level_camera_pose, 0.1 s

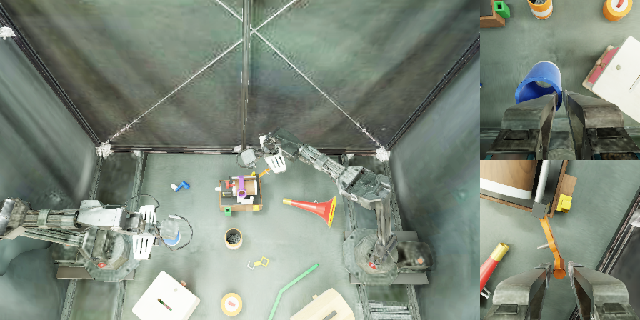R 125 1116 541, 0 100 1, -33 -1 95, 18. L -238 1008 234, 29 96 -1, -1 -1 -100, 4. Camera 1245, 1 89 45, 100 -1 0
R531779385500600501467499595018 L441752308529596499499499400004

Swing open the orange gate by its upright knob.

R532776385500600501469499595030 L441752308529596499499499400000
